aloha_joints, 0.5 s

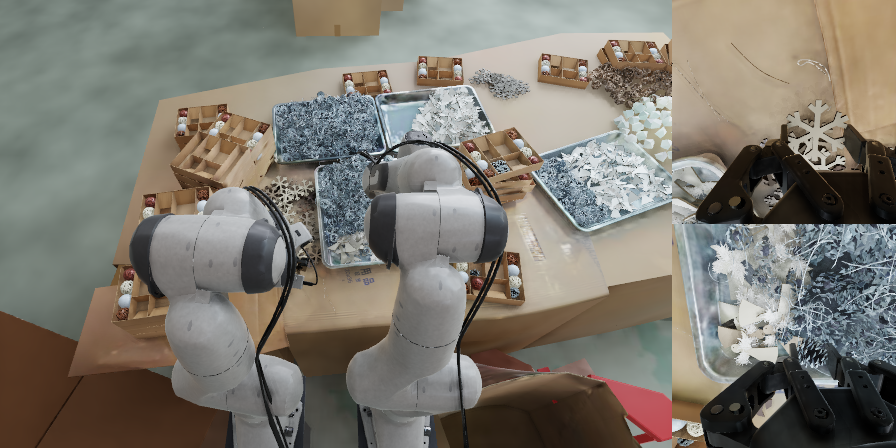R joints -2 17 -4 -126 2 143 75, 560 -229 99, 2 1 -100, 99 11 2, 33. L joints -10 6 3 -162 -5 177 9, 395 133 37, 14 -1 -99, 21 98 2, 60. Camera -154 -38 1142, 54 2 -84, 0 -100 -2
[-0.173, 0.110, 0.047, -2.831, -0.087, 3.085, 0.154, 0.68, -0.042, 0.302, -0.072, -2.191, 0.034, 2.498, 1.302, 0.38]

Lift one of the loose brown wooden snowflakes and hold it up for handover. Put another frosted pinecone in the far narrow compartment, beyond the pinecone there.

[-0.235, -0.165, 0.104, -2.841, -0.177, 2.808, 0.207, 0.22, -0.124, 0.175, -0.130, -2.349, 0.022, 2.513, 1.170, 0.00]
